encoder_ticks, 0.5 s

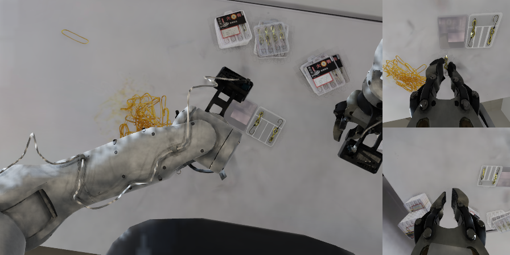R joints 21 -60 -57 -72 -117 -32 -60, 391 -266 90, -36 12 -93, 31 95 0, 13. L joints 47 -80 -25 -90 58 40 -80, 371 -15 44, 25 -11 -96, -38 -92 1, 7. Camera 189 15 1028, 18 3 -98, 14 -99 0
2283,1368,1397,1230,718,1689,1362,13,2588,1141,1758,1025,2705,2502,1139,7

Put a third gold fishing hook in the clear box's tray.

2283,1368,1397,1230,718,1689,1362,13,2471,861,1737,1435,2663,2432,1188,0
